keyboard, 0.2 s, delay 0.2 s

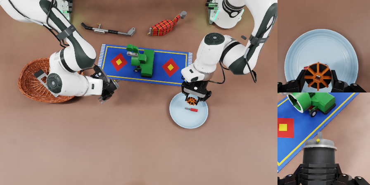R -170 942 358, 39 87 28, 59 0 -81, 61. L 244 942 291, -6 93 -37, -89 12 44, 50. Camera 1039, -2 94 33, 100 2 0

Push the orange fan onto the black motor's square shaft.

R> d8 r10 w1 i2 e1 l3 x40 L> a18 r20 w8 i1 e1 j2 x40
